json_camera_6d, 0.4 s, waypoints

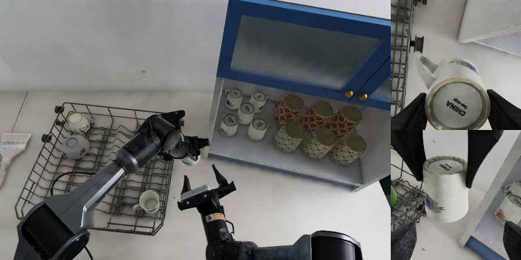R 16 130 725, -21 -70 68, 92 -37 -9, 82. L -28 65 737, 21 27 94, 97 -17 -17, 54. Camera 871, 4 -52 -85
{"right": {"position": [0.016, 0.130, 0.725], "rotation": [-0.317, -0.610, -0.726, 0.924, -0.371, -0.092], "gripper": 0.082}, "left": {"position": [-0.028, 0.065, 0.737], "rotation": [-0.115, -0.949, 0.295, 0.971, -0.170, -0.170], "gripper": 0.054}}

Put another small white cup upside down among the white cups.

{"right": {"position": [0.016, 0.130, 0.726], "rotation": [-0.313, -0.611, -0.727, 0.926, -0.367, -0.090], "gripper": 0.082}, "left": {"position": [-0.016, 0.062, 0.737], "rotation": [-0.256, -0.922, 0.289, 0.944, -0.303, -0.131], "gripper": 0.042}}
